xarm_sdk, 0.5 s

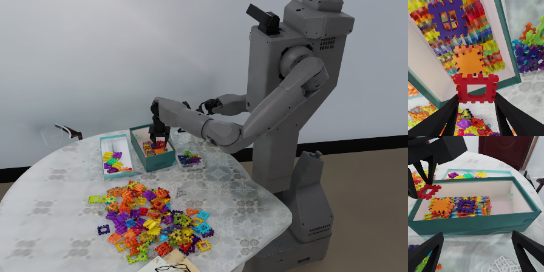R 449 -246 141, 93 -2 -37, -2 -100 0, 89. L 573 -126 133, 1 5 -100, -94 35 1, 47. Camera 942 1492 1309, -29 -77 -56, -94 35 0
right.set_servo_cartesian([449.3, -246.2, 141.0, -179.9, -68.0, -1.0])
right.set_gripper_position(843)
left.set_servo_cartesian([573.0, -125.6, 132.5, 179.6, 3.2, -110.5])
left.set_gripper_position(440)

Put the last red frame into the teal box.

left.set_servo_cartesian([579.0, -133.2, 103.2, 179.4, 3.5, -110.3])
left.set_gripper_position(339)
